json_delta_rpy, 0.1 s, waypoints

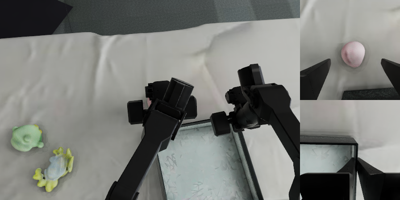R 446 -244 70, 7 0 -100, 10 -100 1, 2. L 530 -19 91, 58 0 -82, -1 -100 -1, 86. Camera 204 46 944, 37 -4 -93, -11 -99 0

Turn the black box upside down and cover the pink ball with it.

{"right": {"position": {"x": 0.1, "y": -0.6, "z": 0.6}, "rotation": {"roll": 0.0, "pitch": 0.4, "yaw": 0.0}, "grip": 0.00}, "left": {"position": {"x": -6.7, "y": 1.3, "z": 15.8}, "rotation": {"roll": -0.2, "pitch": 0.3, "yaw": 0.0}}}
